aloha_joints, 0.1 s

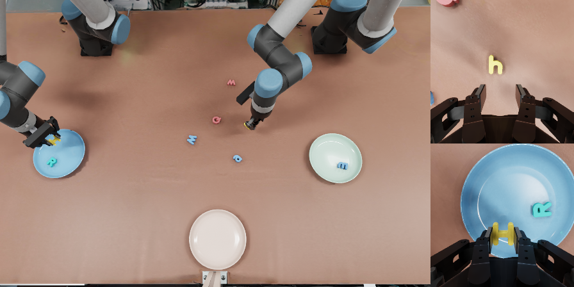R joints -204 -77 119 -132 -90 -74, 498 -599 78, 0 0 -100, 77 -64 0, 28. L joints -233 -69 112 -132 -90 81, 428 179 65, 0 1 -100, -72 70 0, 42. Camera 868 39 1048, -34 -2 -94, 0 100 -2
[-4.069, -1.211, 1.961, -2.312, -1.570, 1.413, 0.49, -3.558, -1.346, 2.083, -2.306, -1.569, -1.293, 0.33]

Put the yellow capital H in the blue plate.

[-4.107, -1.171, 1.955, -2.354, -1.575, 1.412, 0.49, -3.590, -1.285, 2.051, -2.338, -1.568, -1.325, 0.00]
